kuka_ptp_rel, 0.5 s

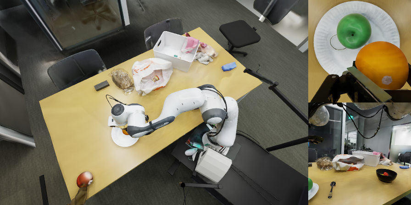R joints 19 22 23 -94 -10 116 -43, 520 409 139, 0 2 -100, -100 6 0, 71. Camera 175 538 1194, 28 -35 -89, -78 -63 0

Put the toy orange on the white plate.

PTP_REL {A1 1.72, A2 7.04, A3 -0.96, A4 -1.36, A5 -2.96, A6 7.79, A7 2.75}
GRIP(31.5)
